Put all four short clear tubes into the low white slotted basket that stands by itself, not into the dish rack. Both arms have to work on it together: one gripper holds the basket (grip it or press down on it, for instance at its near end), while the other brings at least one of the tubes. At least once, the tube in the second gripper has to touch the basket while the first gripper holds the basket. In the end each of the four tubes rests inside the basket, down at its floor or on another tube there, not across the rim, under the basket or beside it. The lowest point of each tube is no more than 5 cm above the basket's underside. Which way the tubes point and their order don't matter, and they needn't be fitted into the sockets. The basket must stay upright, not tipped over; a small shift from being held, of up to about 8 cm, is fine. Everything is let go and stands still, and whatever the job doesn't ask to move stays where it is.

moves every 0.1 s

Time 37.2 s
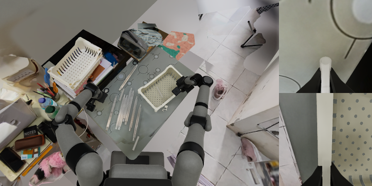C568 R570775371483598494434493575009e568698297 L440785362505598519411495546010e424685291

L502495506
L501496504
L501497503
L500498502
hold
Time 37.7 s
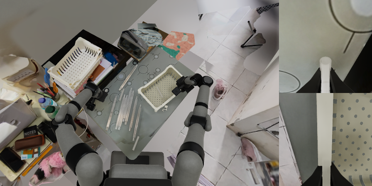C568 R570775371483598494434493575009e568698297 L441784363505598520411495546010e424684292

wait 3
L502489500
L503479500
L518470500499496500500
L528470498497491501500
L544474498496489499500
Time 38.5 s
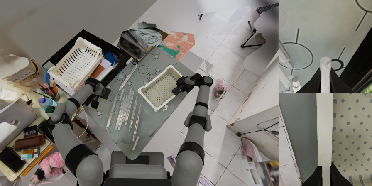C568 R570775371483598494434493575009e568698297 L449773364504598519407497537010e424679292

L552475501496488499500
L557480500496488498500
L558483499496489498500
L558484500496489498500
L557485501497488498500
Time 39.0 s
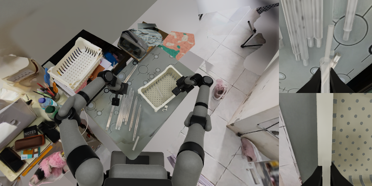C568 R570775371483598494434493575009e568698297 L477762364504599514401503514010e432677297

L555487500497487498500
L555489497496487498500
L555489498496488498500e520509509
L556488498496488497500e521512508
L559493497496487496500
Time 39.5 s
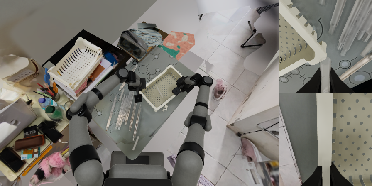C568 R570775371483598494434493575009e568698297 L501755366505599511401506491010e441678301

L561499494496488496500
L560509495496489496500
L556518497497488496500
L545536496497490497500
L538547494497493497500
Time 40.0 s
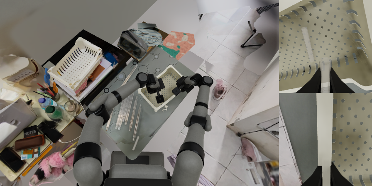C568 R570775371483598494434493575009e568698297 L529763365509599508406511469010e459687304

L524549495498495498500e532528496
L515546495498498498500e528524495
L509536495
L507528493
L506516495
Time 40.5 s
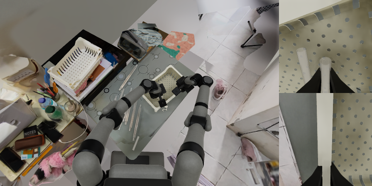C568 R570775371483598494434493575009e568698297 L533781365510599507407512464010e471695302

L505511496
L503507496
L502505496
L502503496
L502502496
L502502496
L502503497
L502502497
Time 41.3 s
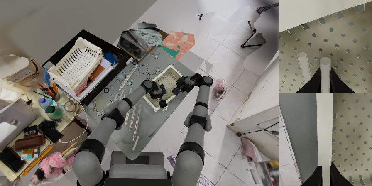C568 R570775371483598494434493575009e568698297 L534782365511599507407513465010e473695302

L501502497
L500502498
L500502498
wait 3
L500501499500500500511
L500500499500500500511
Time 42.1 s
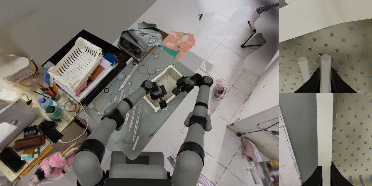C568 R570775371483598494434493575009e568698297 L534783364511599506407513465016e473695302

L499488502501500500507
L498475504
L492459504501500502500
L485448504501501503500
L471450500502504503500
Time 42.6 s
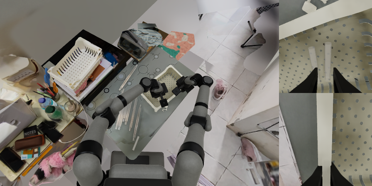C568 R570775371483598494434493575009e568698297 L534767361513599505406514469020e462692303

L460457495502505503500
L445476490501506505520
L439487489501508506520
L439498485501510505511e453492486
L442502485502510504500e456495483
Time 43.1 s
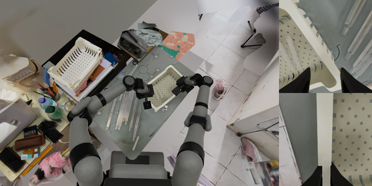C568 R570775371483598494434493575009e568698297 L510759354508600504402509484039e439684299

L444509485502509504500
L444513485501509503500
L445515483501509503500
L445515483501509504500
L446517483501510504500
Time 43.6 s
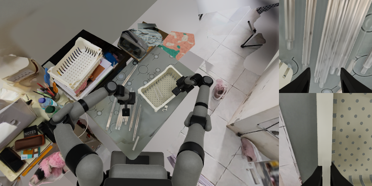C568 R570775371483598494434493575009e568698297 L486765347505600505400505500039e424682292

L448518483501510503500
L449521483501509503500e477504479
L450523482501509503500e478507479
L460525487501507502500
L468525491501505501500
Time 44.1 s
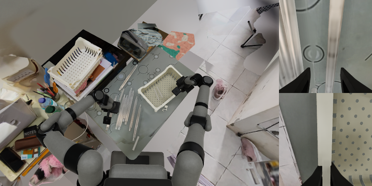C568 R570775371483598494434493575009e568698297 L460778337501600505402500518039e413684282

L483521498502503500500
L492518501
L496512503
L499508505
L503502507
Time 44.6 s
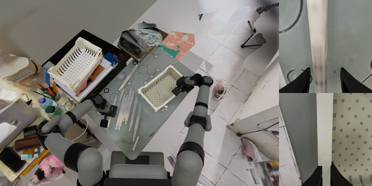C568 R570775371483598494434493575009e568698297 L457786335501600505402500521039e413688281

L502499508
L501498508
L501498508
L502498508
L501498507
L501498508
L501498508
L501498505
L500499502
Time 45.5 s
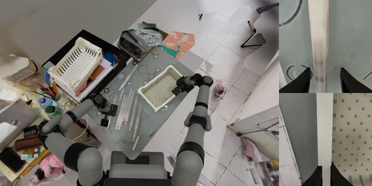C568 R570775371483598494434493575009e568698297 L457785337501600506402500520039e413688281

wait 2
L503500501500500501490
L505501500500501501490
L504501499500501500486
L501501498500500500492
L499501499500500501495
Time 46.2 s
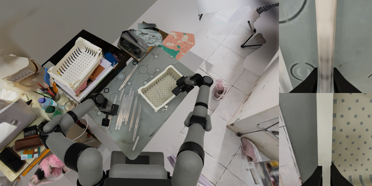C568 R570775371483598494434493575009e568698297 L459786337502600507402500520020e414688281

L500501498
L500501498
L499501498
L499501498499500501492
L499501498499500500492
hold
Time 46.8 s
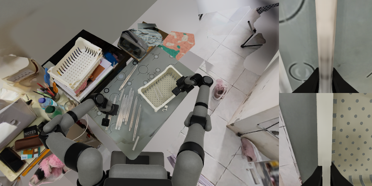C568 R570775371483598494434493575009e568698297 L458786337501600507402499520016e413688281

hold
hold
L498494500500498500507
L496487501500496500500
L489490504500491501500
L484494510501487501500
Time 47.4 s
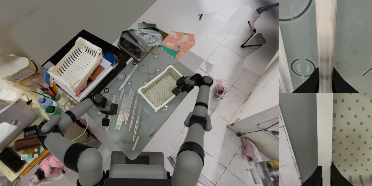C568 R570775371483598494434493575009e568698297 L458783337501600505401501513016e412687281

L483498510501486501500
L481498511501485501500
L484501509501487501500
L487505507501490500500
L492508503500495500500
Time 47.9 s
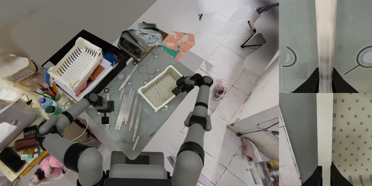C568 R570775371483598494434493575009e568698297 L452784340499600506400500494016e411686280

L495508502
L498504503
L501501503
hold
hold
